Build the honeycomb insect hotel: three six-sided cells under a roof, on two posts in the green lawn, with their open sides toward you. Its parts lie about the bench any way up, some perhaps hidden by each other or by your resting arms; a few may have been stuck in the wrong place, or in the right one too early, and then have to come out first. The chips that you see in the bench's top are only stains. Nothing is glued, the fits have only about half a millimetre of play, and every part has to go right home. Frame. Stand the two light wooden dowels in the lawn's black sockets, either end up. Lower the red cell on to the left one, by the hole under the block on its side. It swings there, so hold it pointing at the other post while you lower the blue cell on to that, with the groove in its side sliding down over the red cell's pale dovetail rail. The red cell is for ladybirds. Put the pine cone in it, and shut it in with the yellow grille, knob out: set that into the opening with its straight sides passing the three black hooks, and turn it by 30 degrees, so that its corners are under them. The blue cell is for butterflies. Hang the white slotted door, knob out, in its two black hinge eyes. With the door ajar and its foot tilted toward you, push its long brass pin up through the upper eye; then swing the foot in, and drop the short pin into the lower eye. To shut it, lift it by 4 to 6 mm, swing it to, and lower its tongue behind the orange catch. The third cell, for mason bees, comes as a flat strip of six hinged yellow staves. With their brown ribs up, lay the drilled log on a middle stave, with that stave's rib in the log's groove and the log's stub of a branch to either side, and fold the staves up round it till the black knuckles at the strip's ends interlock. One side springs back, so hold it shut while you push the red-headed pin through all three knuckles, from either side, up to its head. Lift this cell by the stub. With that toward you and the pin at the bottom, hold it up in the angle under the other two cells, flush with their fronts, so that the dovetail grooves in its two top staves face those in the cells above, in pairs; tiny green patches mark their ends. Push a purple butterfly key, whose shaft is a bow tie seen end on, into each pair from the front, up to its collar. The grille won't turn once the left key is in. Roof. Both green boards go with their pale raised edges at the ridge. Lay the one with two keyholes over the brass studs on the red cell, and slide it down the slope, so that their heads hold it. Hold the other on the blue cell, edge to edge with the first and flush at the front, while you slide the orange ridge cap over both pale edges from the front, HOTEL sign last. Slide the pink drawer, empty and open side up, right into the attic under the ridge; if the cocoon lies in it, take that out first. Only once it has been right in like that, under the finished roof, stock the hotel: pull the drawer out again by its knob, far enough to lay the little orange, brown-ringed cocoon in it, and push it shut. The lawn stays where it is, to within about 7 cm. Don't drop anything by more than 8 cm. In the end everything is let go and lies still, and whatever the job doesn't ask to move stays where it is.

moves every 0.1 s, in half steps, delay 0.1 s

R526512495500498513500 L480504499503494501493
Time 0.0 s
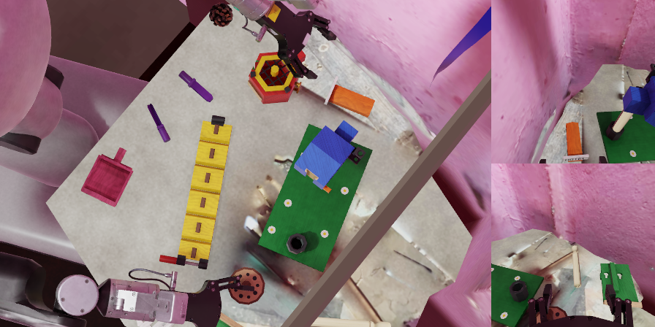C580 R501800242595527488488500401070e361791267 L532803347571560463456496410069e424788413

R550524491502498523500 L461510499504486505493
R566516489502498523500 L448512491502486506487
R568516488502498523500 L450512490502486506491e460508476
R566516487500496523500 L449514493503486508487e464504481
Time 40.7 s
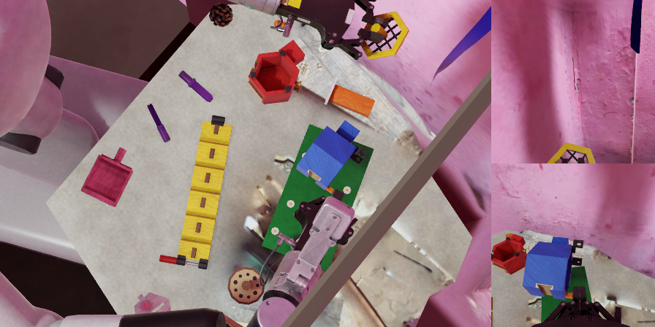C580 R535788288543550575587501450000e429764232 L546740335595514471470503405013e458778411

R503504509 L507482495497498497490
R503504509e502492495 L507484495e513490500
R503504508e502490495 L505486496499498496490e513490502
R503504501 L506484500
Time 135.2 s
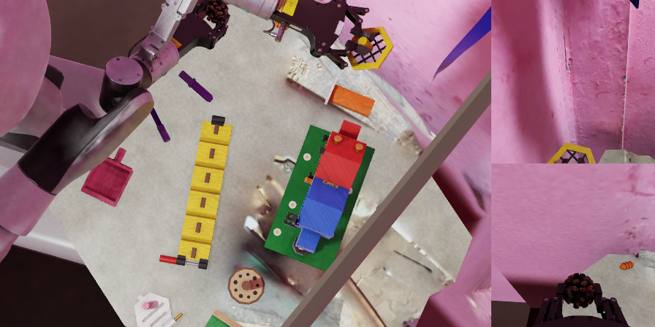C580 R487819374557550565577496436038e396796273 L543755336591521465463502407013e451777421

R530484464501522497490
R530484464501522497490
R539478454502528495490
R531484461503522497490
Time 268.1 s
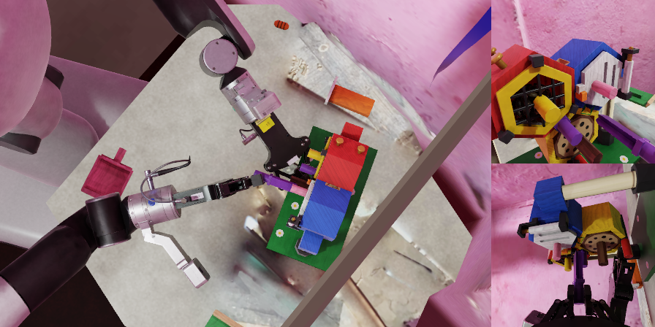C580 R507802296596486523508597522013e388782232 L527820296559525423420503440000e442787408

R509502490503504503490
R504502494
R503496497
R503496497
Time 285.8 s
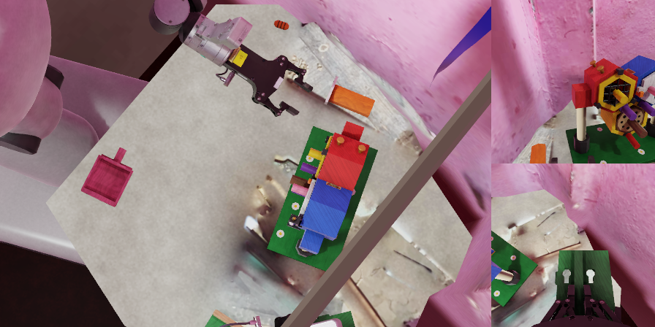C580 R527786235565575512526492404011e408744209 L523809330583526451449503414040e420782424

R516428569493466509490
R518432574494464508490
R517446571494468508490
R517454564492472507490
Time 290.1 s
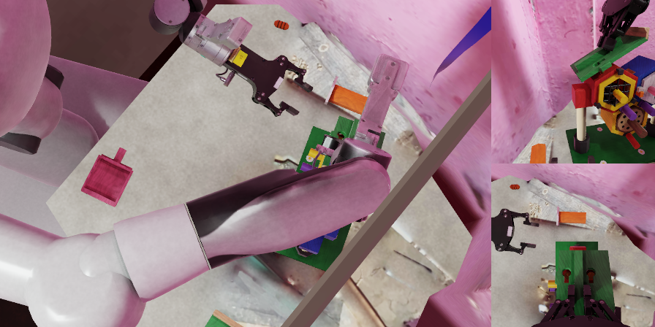C580 R539776304512594533593501463011e456711256 L523809330583526451449503414040e420782424

hold
hold
hold
hold
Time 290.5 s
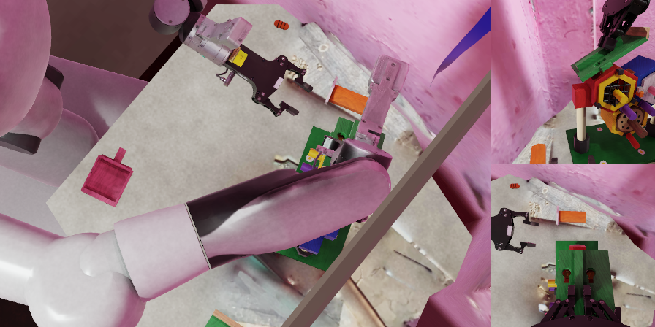C580 R539776304512594533593501463011e456711256 L523809330583526451449503414040e420782424

hold
R502498499497500499490
R504498499
hold
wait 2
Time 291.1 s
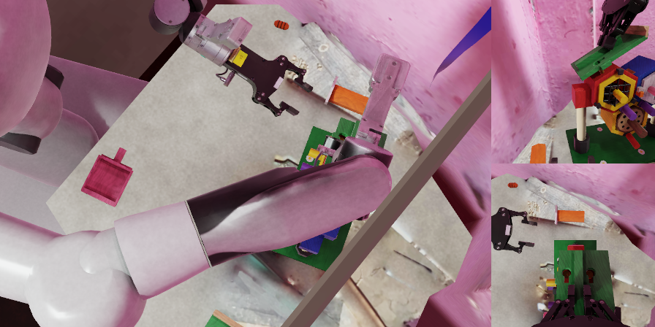C580 R539776304512594532593500463011e456711257 L523809330583526451449503414040e420782424

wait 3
R499502498
R497506497
R496508495
R497510492
R498510494
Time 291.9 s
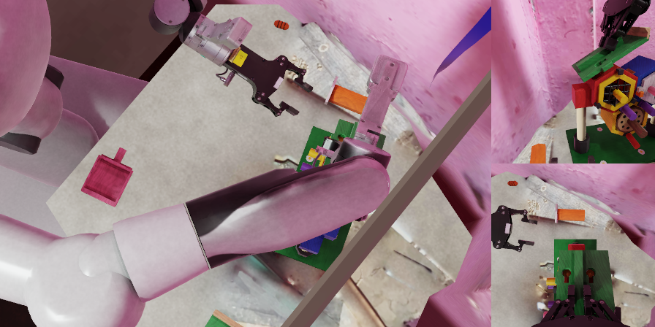C580 R539777303512594532593500464011e456711256 L523809330583526451449503414040e420782424

R498510494
R498510494
R498510494502502499490
R499508496
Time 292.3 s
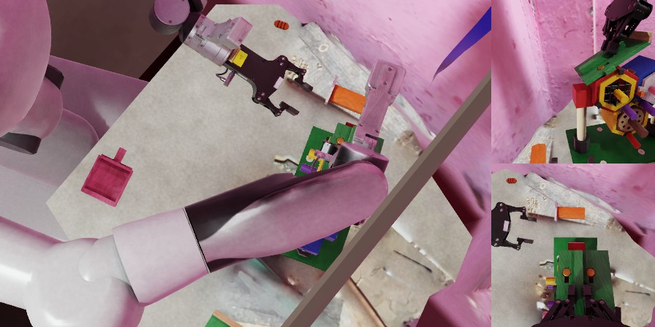C580 R538778302513594532593500463011e456712255 L523809330583526451449503414040e420782424

R499504498
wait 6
R500504500
R501506502501498502490
R501506504
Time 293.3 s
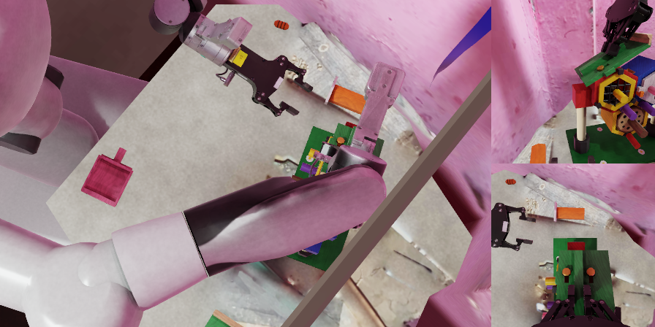C580 R538779302513594533593500463011e455712254 L523809330583526451449503414040e420782424

R502508506
R500508506
R501508508
R501508508
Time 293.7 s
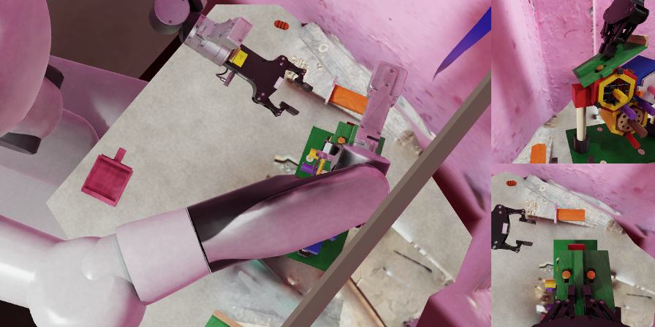C580 R539780303512594533593501463011e456713255 L523809330583526451449503414040e420782424

R501508508
R500508506
R501508508
R501506504
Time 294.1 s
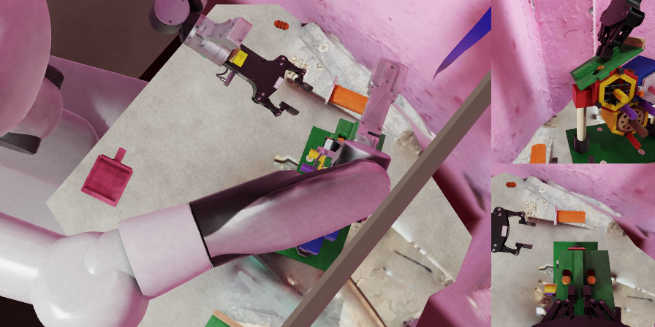C580 R539780304512594533593501463011e457714257 L523809330583526451449503414040e420782424

R500500500
R500500500
hold
hold
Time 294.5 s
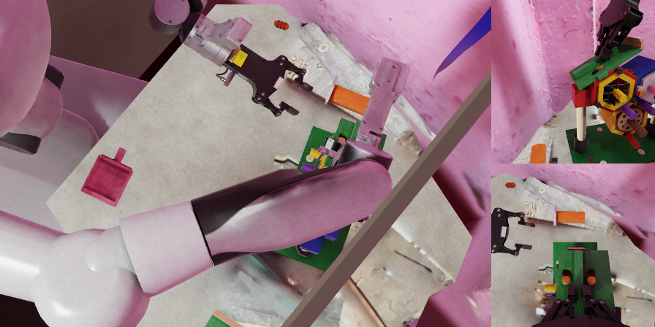C580 R540780304512594533593501463011e457714258 L523809330583526451449503414040e420782424

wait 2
R500500500500500500514
R500500500500500500509
R500500500500500500506
hold
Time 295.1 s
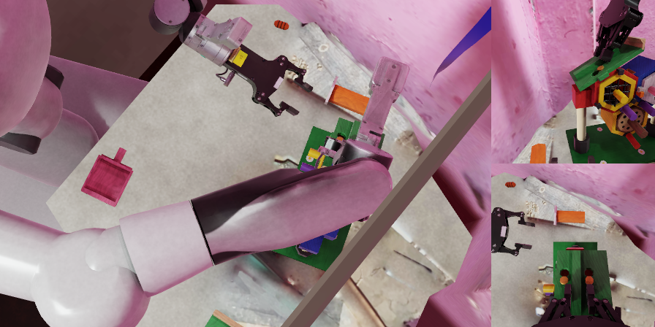C580 R540780304512594533593501463020e457714257 L523809330583526451449503414040e420782424

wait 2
R494474489
R488448479
R480430456503504497500
R470428445503504497500
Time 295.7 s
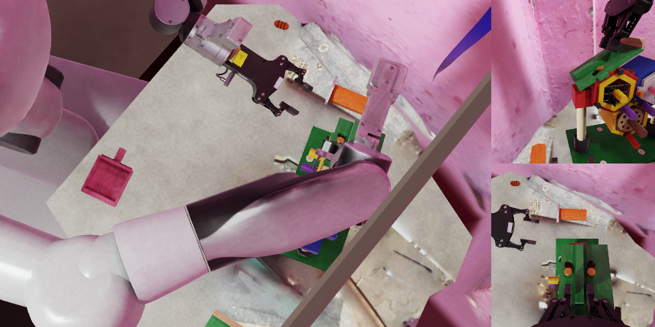C580 R537775302511594533593501464020e455710254 L523809330583526451449503414040e420782424

R465440438503506497500
R463454443503504497500
R463460443503504497500
R478472463
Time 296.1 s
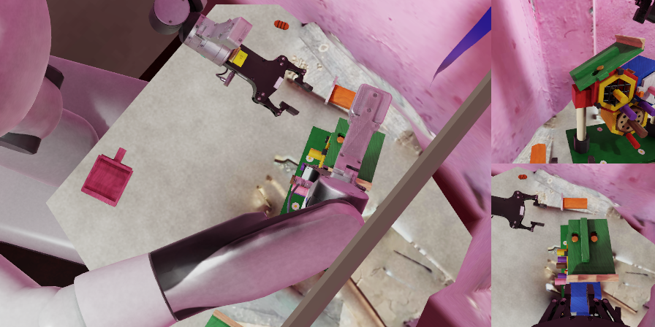C580 R530765290513593534592501461020e447704240 L523809330583526451449503414040e420782424

R478480461503504497500
R464484453503504497500e453478451
R459480438505506496500e442476444
R476484456
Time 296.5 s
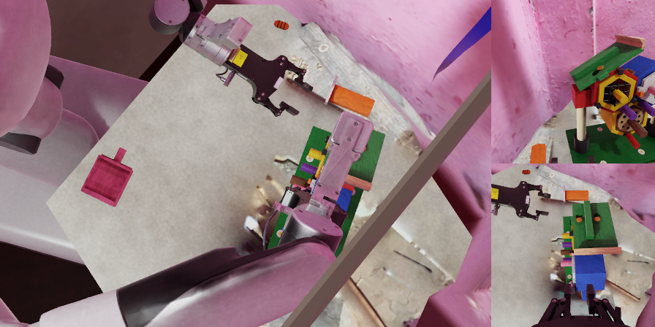C580 R523762282516592536591501459020e439702230 L523809330583526451449503414040e420782424

R474494458
R464502451502504499500
R460504436503506497500
R474502458
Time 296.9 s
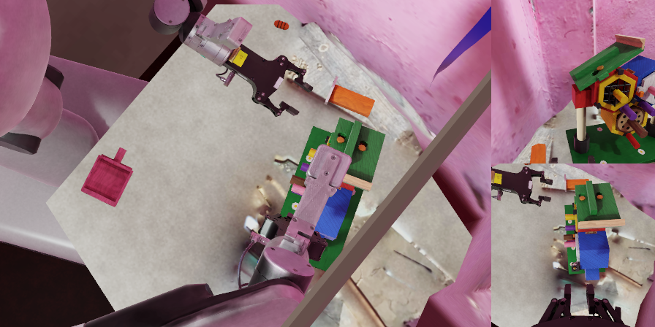C580 R516762272517591537590500457020e431701222 L523809330583526451449503414040e420782424

R476510462504504499500
R467520455504504499500
R461526439503506497500
R473518461
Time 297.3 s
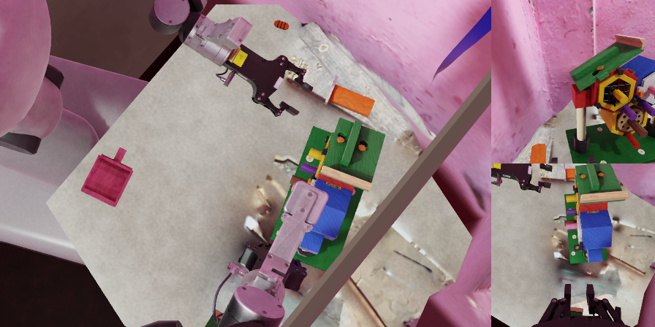C580 R510764263520590538589500455020e422703215 L523809330583526451449503414040e420782424

R475524464502504499504e466504482
R471536459e461510480
R467538448502504499500
R478526468
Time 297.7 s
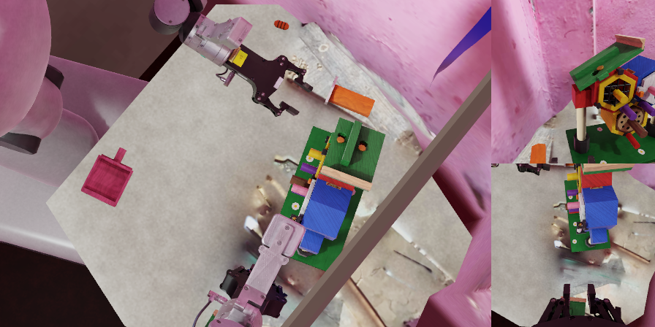C580 R504771255521590539589499454023e414706211 L523809330583526451449503414040e420782424

R478532468502504499500
R474542463502504499500
R467552455504506499500
R477534470
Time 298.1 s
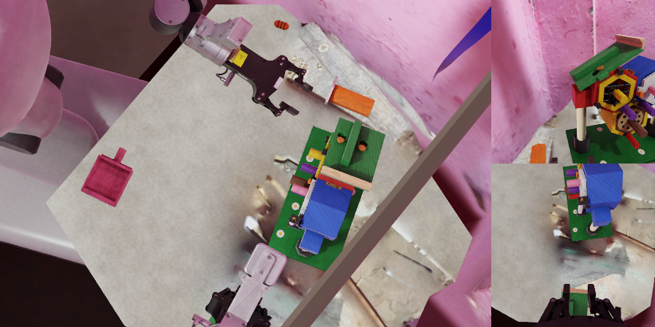C580 R499778248523589540587499452023e407710207 L523809330583526451449503414040e420782424

R477538472
R478548468502502499500
R471558459
R479538471
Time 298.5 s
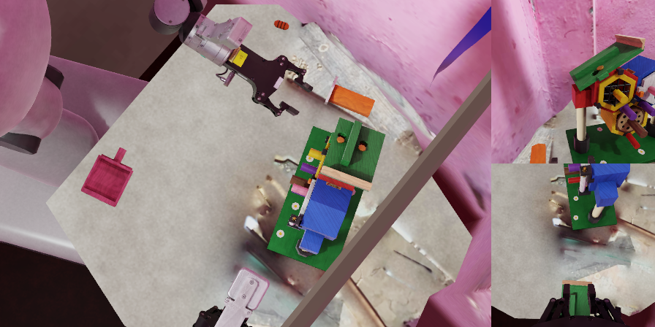C580 R495787241524588541587499451023e402713205 L523809330583526451449503414040e420782424

R480538473502504499500
R480550469
R472562463503506501500
R481542475
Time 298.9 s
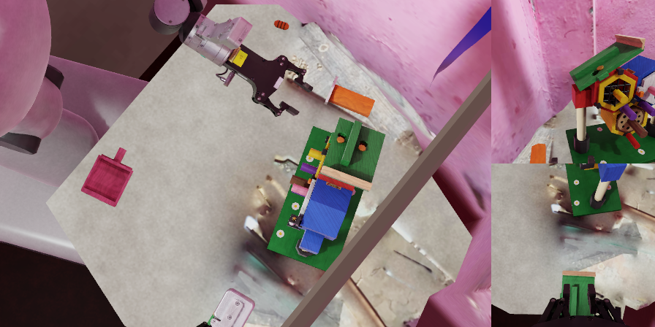C580 R491796236525588541586499449023e398717204 L523809330583526451449503414040e420782424

R480542473
R480552469
R477560466500504500500
R483544476
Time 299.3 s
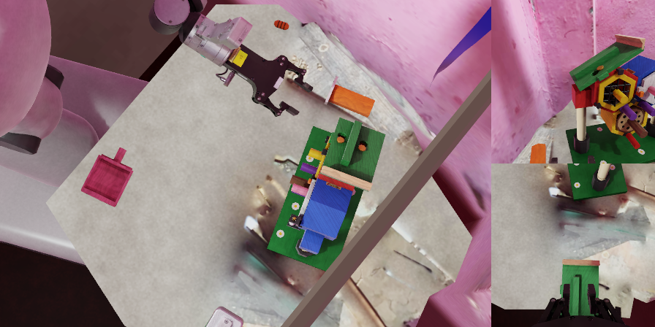C580 R487806230526587541585499448023e396719204 L523809330583526451449503414040e420782424

R484536480503504501500
R487534481
R487532481
R489526487
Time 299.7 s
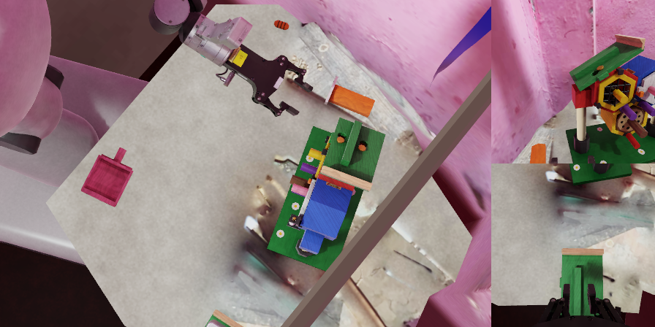C580 R484813226526587542585500447023e395722203 L523809330583526451449503414040e420782424

R492520488e493514498
R494518489e493514498
R493516492
R494514494
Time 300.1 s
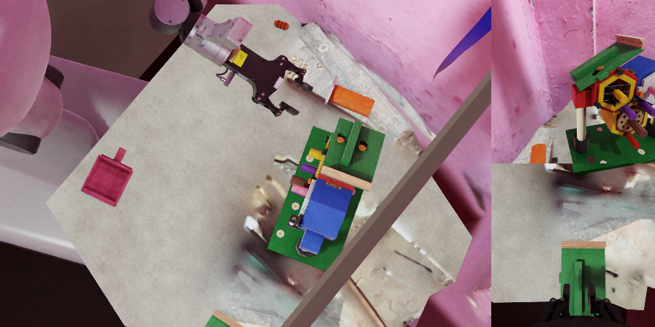C580 R482817224526587542585500447023e395724203 L523809330583526451449503414040e420782424

R497512491
R497512491499502498500
R498508494
R497504497
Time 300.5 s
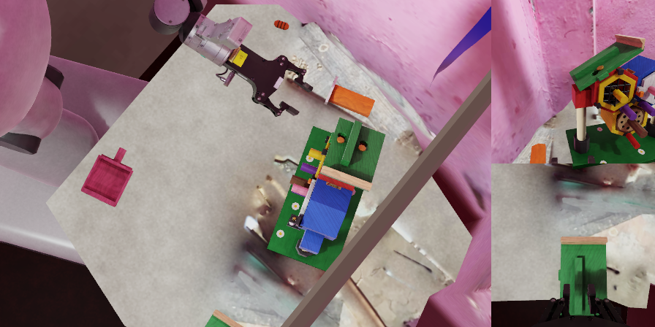C580 R482819223527587542584499446023e394724203 L523809330583526451449503414040e420782424

hold
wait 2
R503516501
R506528504
R505530509
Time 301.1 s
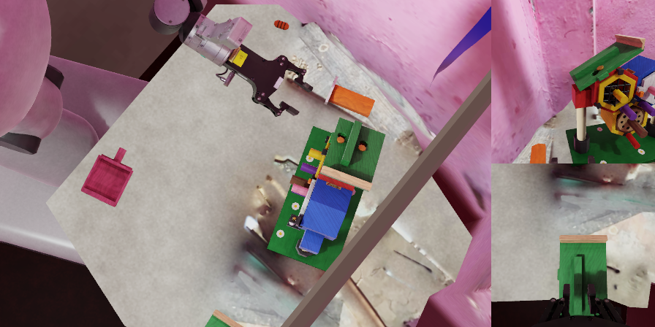C580 R482822223528587541584499446023e395725203 L523809330583526451449503414040e420782424

R505524509
R505520507
R504516505
R502512506
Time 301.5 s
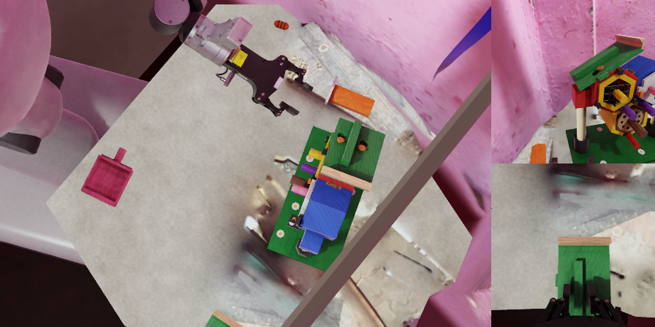C580 R483826224527587541584499446023e398726204 L523809330583526451449503414040e420782424

R502512506
R505512507
R505512507
R504508505
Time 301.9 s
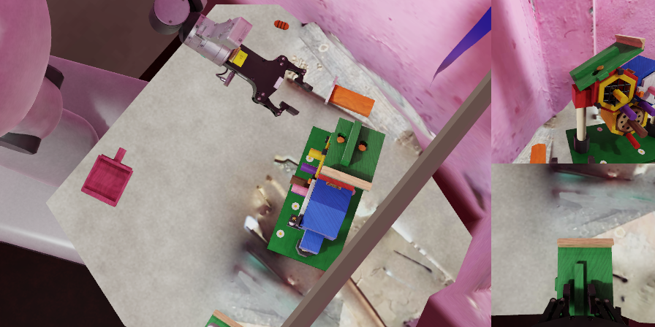C580 R484829225527587541584499446023e400727204 L523809330583526451449503414040e420782424

hold
R503500501500502500476
R502500499502502499476
R501498502502500499487
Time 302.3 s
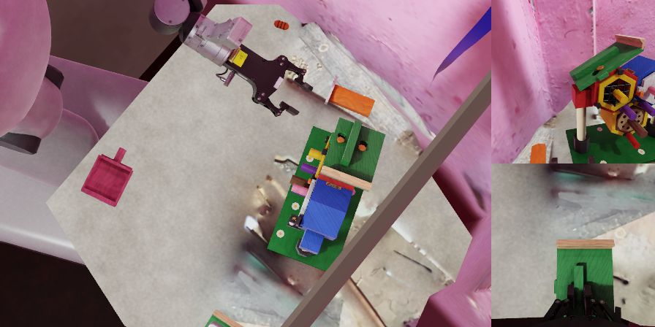C580 R484829226528587541584499446012e400727204 L523809330583526451449503414040e420782424

R500500500500500500489
R500500500500500500489
R500500500500500500489
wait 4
R501478502 L511520519501494502515
R501458504 L524540538502490506515
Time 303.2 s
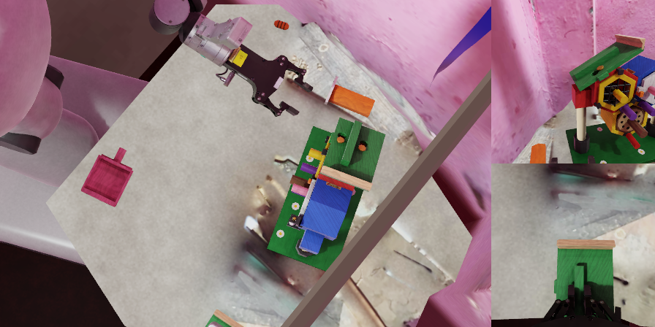C580 R484829226527587542584500446011e400727204 L524810331584526452450503414043e420782424

R507448502 L529548545503490508510
R516444509503498497490 L530546542503492508517
R523442517505498496490 L533546544505492507515
R526442520504498494490 L533542544504490505509
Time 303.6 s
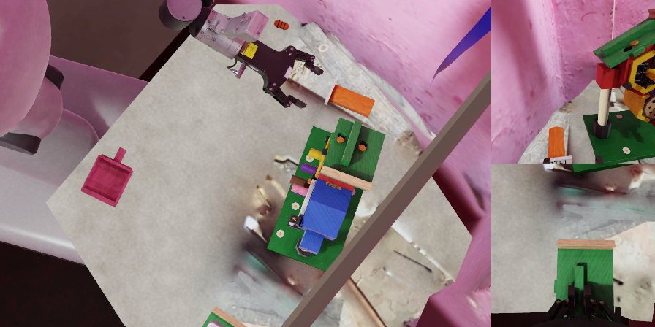C580 R484820228527586543584500446011e397725204 L529819339585532458455502411064e421782424

R531444527508496493490 L519522525501494502500
R538442535511496494490 L506504506
R541442538510496492490 L502496499
R527462522506498494490
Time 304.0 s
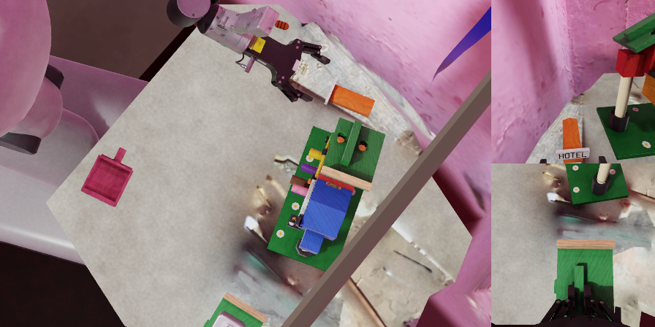C580 R490809234529583549586501448011e399723204 L532824343586534461458502409068e421783423

R525466523507496495490
R535456534509496495490
R545446541510494492490e523506505
R528464526507496495490e513508502
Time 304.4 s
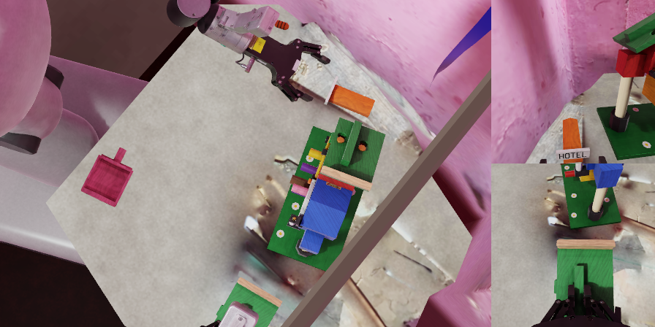C580 R496801240530579554587500451011e402722204 L532824343586534461458502409068e421783423

R526472527509498495490
R534462535511496496490
R541454545513494493490
R529470528509496495490
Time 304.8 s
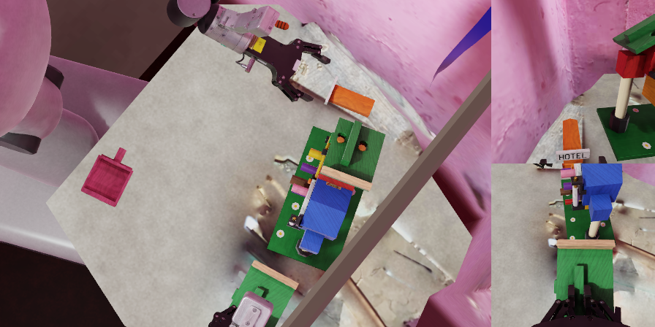C580 R503794246531574560588501453011e406723205 L532823343586533461458502409068e421783423

R529472528509496495490
R539464539513496493490
R545460550514494491490
R528476530509496495490
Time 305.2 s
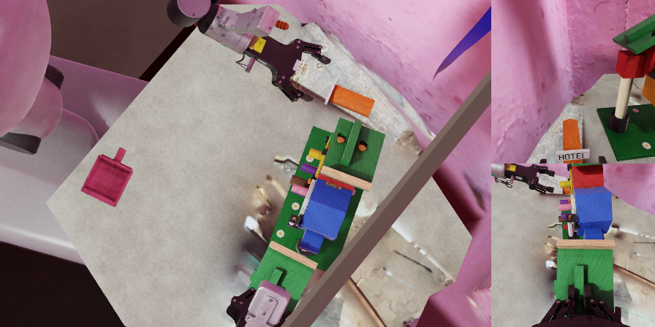C580 R510787253532567566590501456011e411723207 L532823343586533461458502409068e421783423

R528480530509496495490
R540474541514494493490
R547470553516492492490
R529484534509496497490
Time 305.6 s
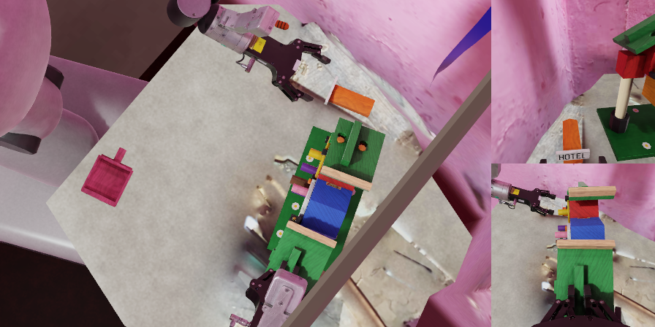C580 R517781261533560573591500459011e418724210 L532823343586533461458502409068e421783423

R523490530508496497490
R528490532509496495490
R528492537509496495490e527522516
R523494528508498497490e522520513
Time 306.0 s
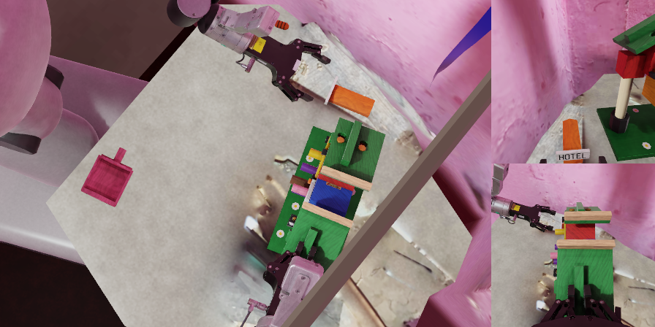C580 R523779268532555577592500462011e424726213 L532823343586533461458502409068e421783423

R515498518506498498490
R510500517
R508500516
R510500516504500499490
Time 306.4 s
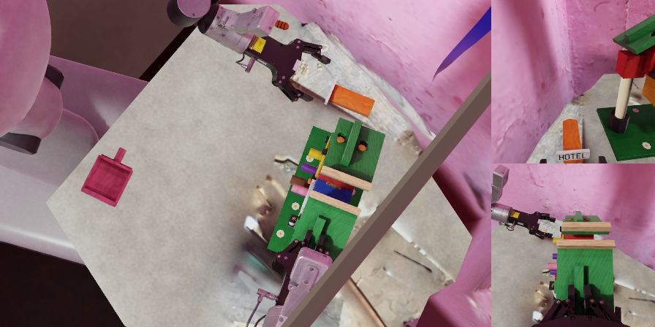C580 R525779271532552579593499463011e427728215 L532823343586533461458502409068e421783423

R509500514
R509502514
R509500514
R508500512
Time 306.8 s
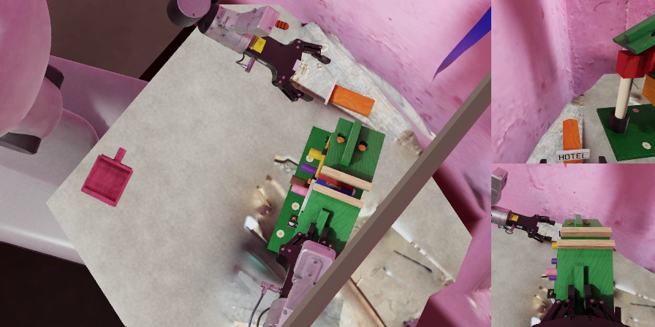C580 R527780274532551580593500463011e428729216 L532823343586533461458502409068e421783423

R505500507
R503498503
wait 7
R503504501502498499490
R503508503
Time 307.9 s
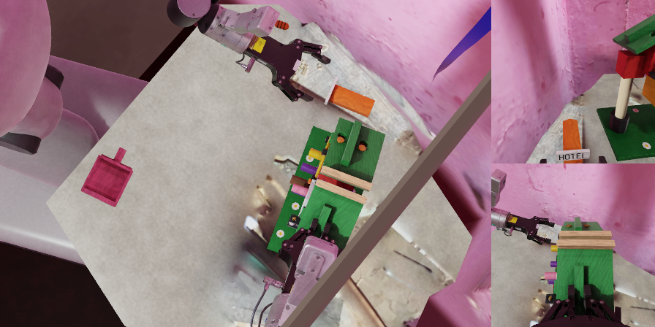C580 R528780275532551580593499463011e429729216 L532823343586533461458502409069e421783423

R502508506
R501506504499498498490
hold
hold
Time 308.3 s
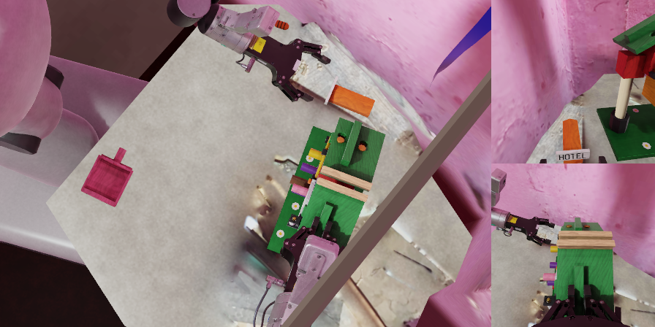C580 R528781276531550581593499464011e430730217 L532823343586533461458502409069e421783423

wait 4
R501504504
R502508506
R503506508
R503504508
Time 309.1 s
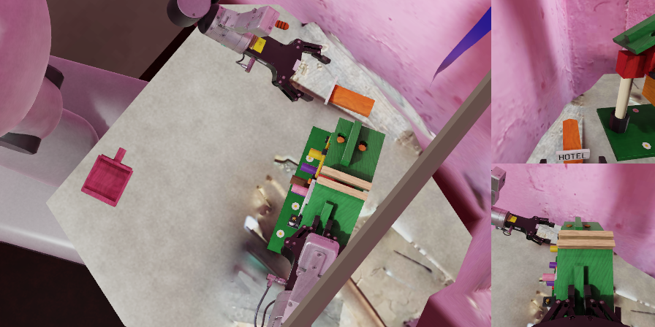C580 R528782277531550581594499465011e431731218 L532823343586533461458502409069e421783423

R503500508
R503500508
R503500508
R500500500
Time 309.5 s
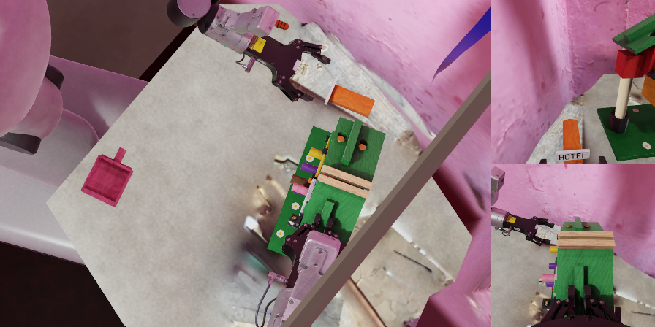C580 R529782278531550581593499464011e431731218 L532823343586533461458502409069e421783423

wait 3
R501498502
R501498504
R501498504
R502496506
R502496506
R501498504
R501498504
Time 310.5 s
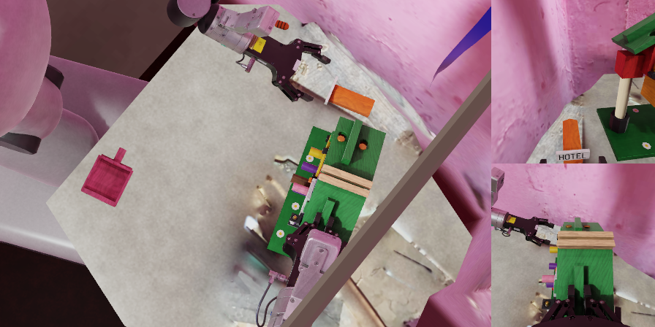C580 R529782278531550581593499464011e431731218 L532823343586533461458502409069e421783423

R501498504
R501498504
hold
hold
R499498503
hold
R497498499
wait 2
